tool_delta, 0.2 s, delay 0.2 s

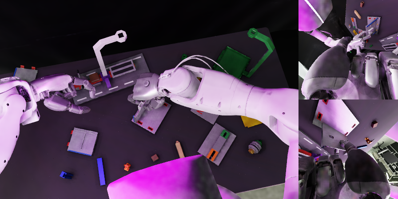R -26 974 283, -11 99 -10, 84 4 -55, 14, tips -45 -82 197, -44 -103 196, -28 -77 98, -6 -78 91, 12 -85 82. L -171 801 239, 70 64 -32, 18 27 95, 35, tips -48 75 197, -47 118 197, -26 79 99, -6 81 93, 13 87 83. Camera 1059, 0 96 30, 100 0 0

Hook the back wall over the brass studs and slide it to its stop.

R477538503498500493486t500500500i500500500 L500500500500500500503t500501500i500499500
